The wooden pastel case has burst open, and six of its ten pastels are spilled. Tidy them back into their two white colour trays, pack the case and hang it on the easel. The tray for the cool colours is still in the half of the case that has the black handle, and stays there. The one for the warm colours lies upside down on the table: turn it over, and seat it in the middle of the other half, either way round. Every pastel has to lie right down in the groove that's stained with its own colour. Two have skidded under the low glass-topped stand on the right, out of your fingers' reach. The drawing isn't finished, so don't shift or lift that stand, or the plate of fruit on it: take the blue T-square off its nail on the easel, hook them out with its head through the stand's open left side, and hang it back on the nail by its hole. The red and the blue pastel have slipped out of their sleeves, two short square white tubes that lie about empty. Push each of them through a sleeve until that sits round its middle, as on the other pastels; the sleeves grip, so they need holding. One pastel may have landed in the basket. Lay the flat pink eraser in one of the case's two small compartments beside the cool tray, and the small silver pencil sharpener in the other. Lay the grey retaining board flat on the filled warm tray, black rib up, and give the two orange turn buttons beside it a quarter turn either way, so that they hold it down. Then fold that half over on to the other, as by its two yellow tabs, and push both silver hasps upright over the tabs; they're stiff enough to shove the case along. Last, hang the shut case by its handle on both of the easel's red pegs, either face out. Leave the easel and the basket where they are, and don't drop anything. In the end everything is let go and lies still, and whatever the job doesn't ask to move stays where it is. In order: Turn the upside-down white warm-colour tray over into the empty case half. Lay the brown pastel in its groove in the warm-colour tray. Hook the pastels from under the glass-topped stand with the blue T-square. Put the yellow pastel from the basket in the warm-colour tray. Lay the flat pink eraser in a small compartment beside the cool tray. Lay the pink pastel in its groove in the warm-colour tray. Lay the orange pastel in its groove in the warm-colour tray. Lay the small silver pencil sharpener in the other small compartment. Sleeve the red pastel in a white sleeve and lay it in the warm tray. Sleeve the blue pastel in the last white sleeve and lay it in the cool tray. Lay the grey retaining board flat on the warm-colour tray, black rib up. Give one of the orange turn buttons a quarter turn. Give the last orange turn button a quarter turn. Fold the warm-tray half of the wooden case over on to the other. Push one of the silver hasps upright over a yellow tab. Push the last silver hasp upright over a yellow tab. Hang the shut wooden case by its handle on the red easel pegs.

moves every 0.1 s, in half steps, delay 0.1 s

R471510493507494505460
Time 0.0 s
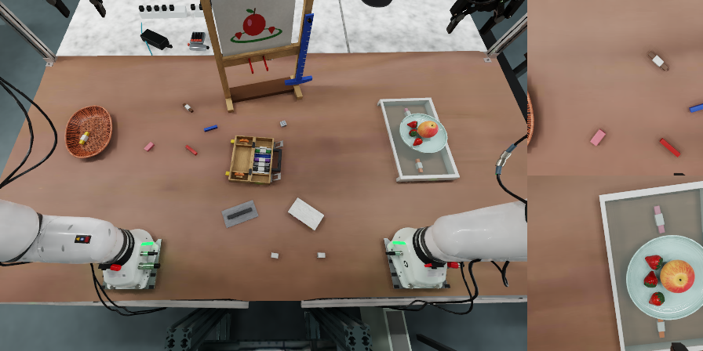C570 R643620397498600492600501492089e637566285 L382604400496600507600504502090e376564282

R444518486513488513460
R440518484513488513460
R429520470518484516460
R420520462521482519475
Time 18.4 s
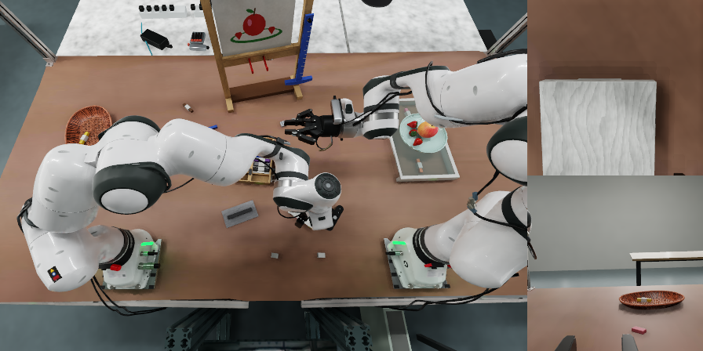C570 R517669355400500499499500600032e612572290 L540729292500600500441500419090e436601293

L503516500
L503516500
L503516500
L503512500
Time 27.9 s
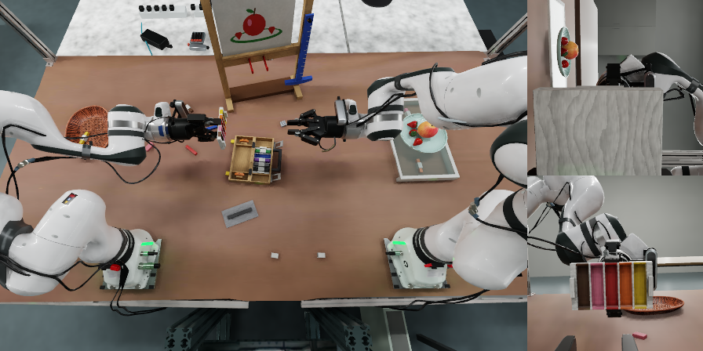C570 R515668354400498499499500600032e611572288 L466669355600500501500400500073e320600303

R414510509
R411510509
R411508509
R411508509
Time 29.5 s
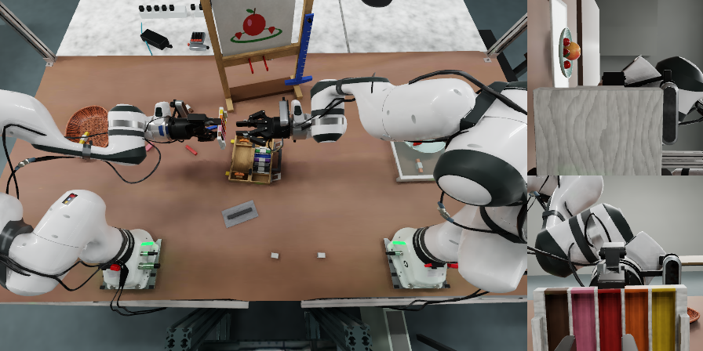C570 R474667353400499498498500600032e593582289 L466669355600500501500400500073e320599303

R461506509e475516495
R468506508
R469506510
R472504513
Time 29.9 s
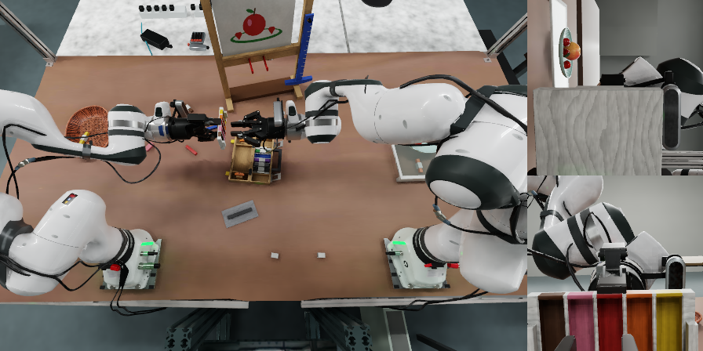C570 R470668353400499498498500600032e590583288 L466669355600500501500400500073e320599303

R472504513
R472504513
R478506511
R482506510
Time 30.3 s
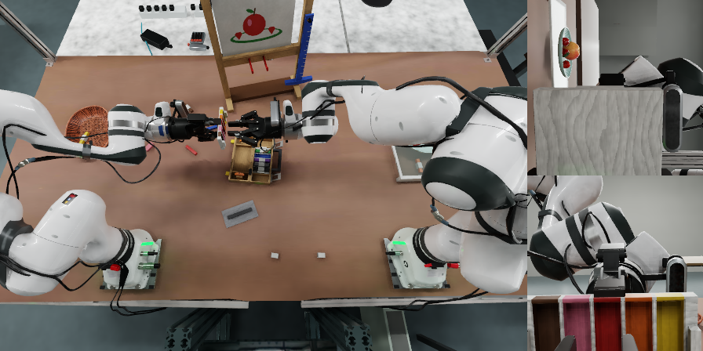C570 R468667353400499498498500600032e589584288 L466669355600500501500400500073e320599303

R486506511
R488504510
R489504512
R489504509
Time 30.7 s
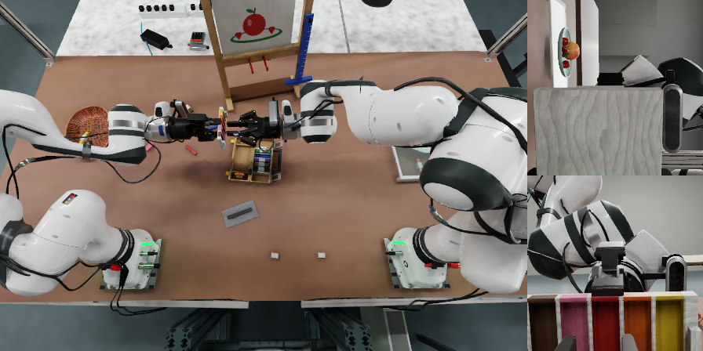C570 R467668354400499499499500600032e589585288 L466669355600500501500400500073e320599303

R493504504
R496504501
hold
hold
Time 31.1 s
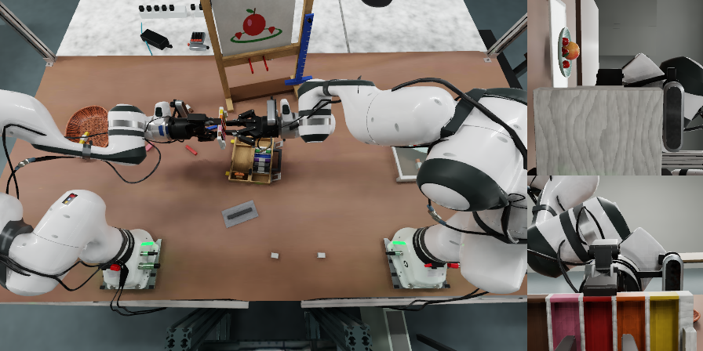C570 R466668355400500499499500600032e588585288 L466669355600500501500400500073e320599303

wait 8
R499498498
R497500500
R492500499
R488500502
R484500503
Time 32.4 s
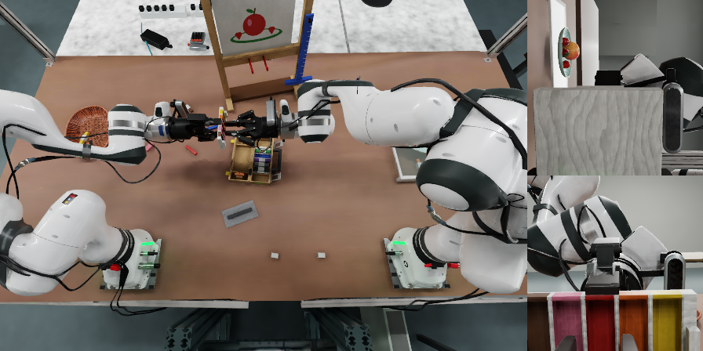C570 R465668354400500499499500600032e588585288 L466669355600500501500400500073e320599303

R483500504
R485502504
R489504506
R494506505
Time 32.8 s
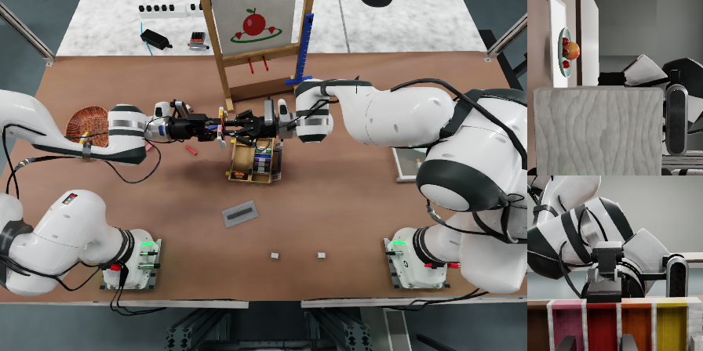C570 R464667354400500498498500600032e587586288 L466669355600500501500400500073e320599303

R495506507
R495506504
R497504503
hold
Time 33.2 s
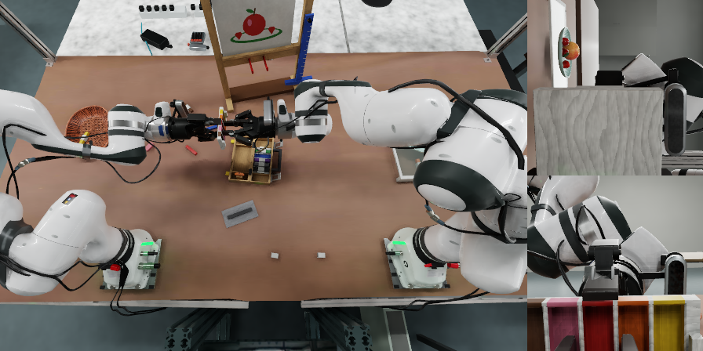C570 R463669355400500499499500600032e587586289 L466669355600500501500400500073e320599303

hold
hold
hold
R502498499501502502468
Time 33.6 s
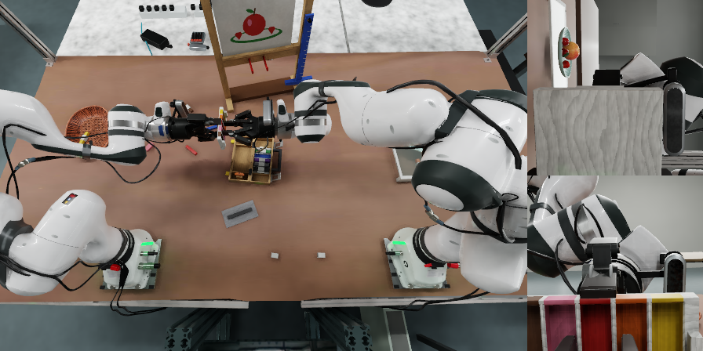C570 R463669355400500499499500600032e587586289 L466669355600500501500400500073e320599303

R502498499501502502468
R502500499501500502468
R503500497501500502475
R503500497501500502475
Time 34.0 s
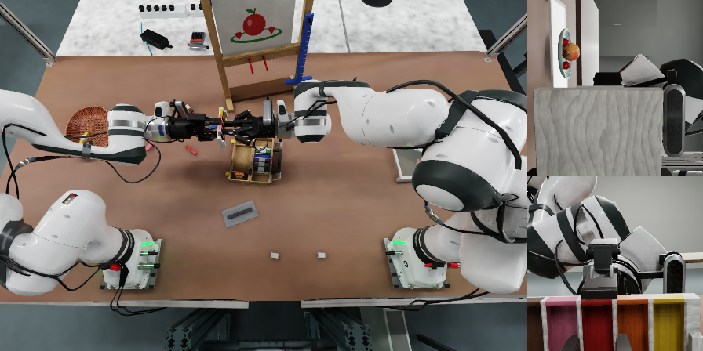C570 R463668355400500499499500600025e586586289 L465669356600500501500400500073e320599303

R503500497501500502475
hold
L500500497
L500500497
L500500497
L500500497
L500500497
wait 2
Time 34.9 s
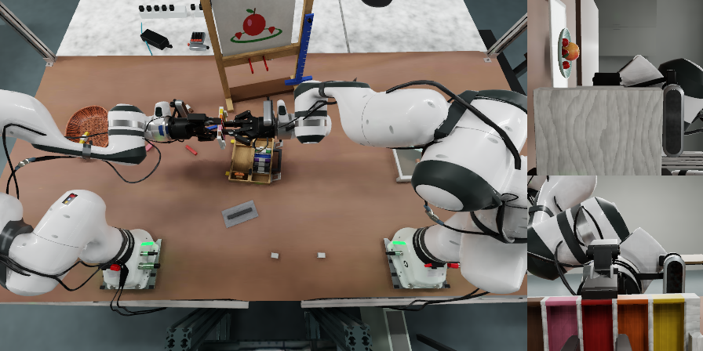C570 R463668355400499500500500600025e586587289 L466669356600500501500400500073e320599303

hold
L500500497500500500517
L499500498500500500517
L499500498500500500517
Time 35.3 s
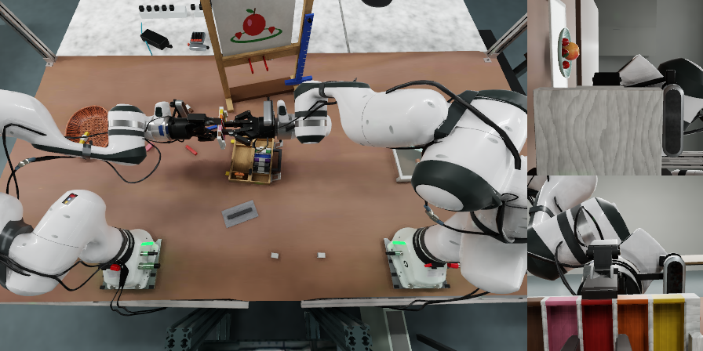C570 R463669355400499500500499600025e586587289 L466669355600500501500400500084e320599303

L499500498500500500511
hold
R498494501
R498494501
R498494501
R498494501
R498496501
R498496501
R511496501 L483500498
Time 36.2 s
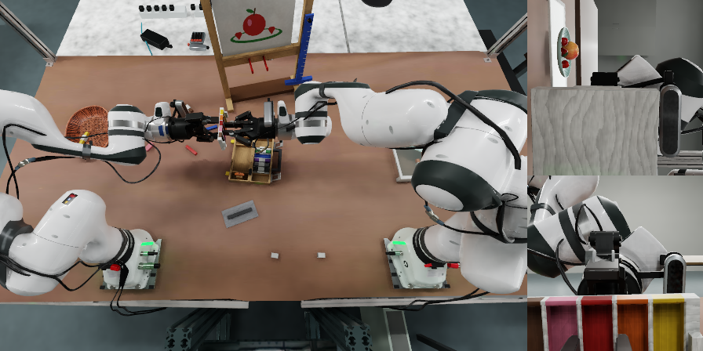C570 R463669354400499499500499600025e587586289 L466669355600500501500400500090e320599303

R524496501 L467500498
R537502501499500498490 L448504506501498504460
R547508497499500496490 L434510511499498508460
R546522493499500480490 L432522528492494522460
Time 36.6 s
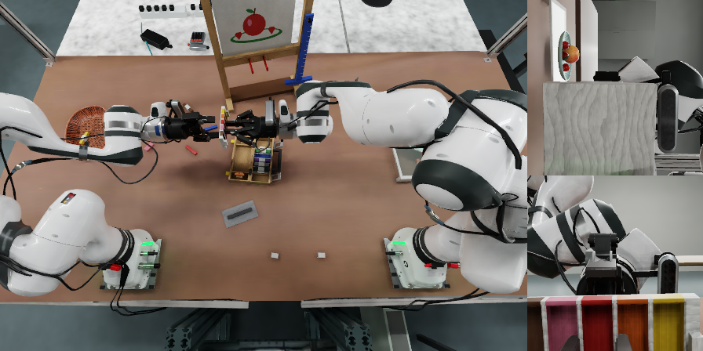C570 R466669356400499500500500600025e587586289 L460670357600500503500400501071e319597299

R541532490499502464490 L438532541487490534477
R528540490499504454490 L448542553486488546494
R518542488499504449490 L453552559484488552500
R511548485499504446490 L454556567483488555500
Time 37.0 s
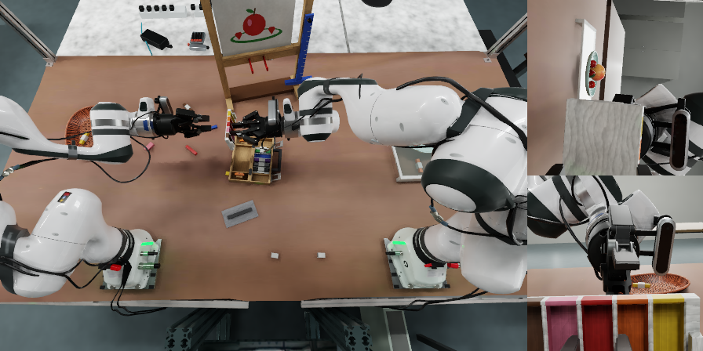C570 R470675356402518502502501600025e589583286 L450674364598516510515402511049e322589292

R508554491499504446490 L453556578483486555500
R504558499501506445490 L451552585485486557500
R501560504502506446490 L450550588486484556500
R499560506502506446490 L455546589486484556500
